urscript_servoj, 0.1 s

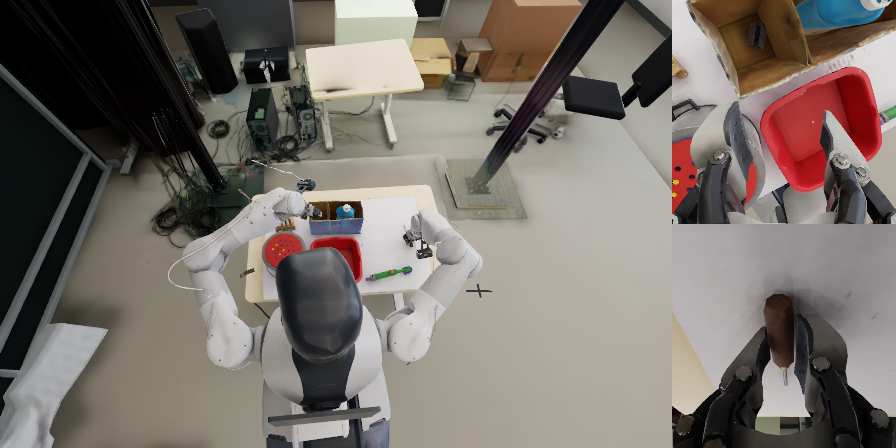R joints 26 -48 -76 -74 -141 3 -40, 478 -433 12, 12 1 -99, -15 99 0, 18. L joints 2 -63 -8 -85 -15 35 -62, 519 14 242, 31 -37 -88, -34 -90 26, 55. Camera -118 -34 1294, 48 -3 -87, -7 -100 0
servoj([0.4549, -0.8450, -1.3306, -1.2924, -2.4687, 0.0569, -0.6909]) # right
rq_move(219) # right
servoj([0.0284, -1.1028, -0.1435, -1.4775, -0.2534, 0.6078, -1.0780]) # left
rq_move(144) # left

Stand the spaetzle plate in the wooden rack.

servoj([0.5071, -0.8419, -1.3380, -1.3201, -2.4687, 0.0481, -0.7188]) # right
rq_move(255) # right
servoj([0.1208, -0.8887, -0.2474, -1.5674, -0.3258, 0.5426, -1.1372]) # left
rq_move(74) # left
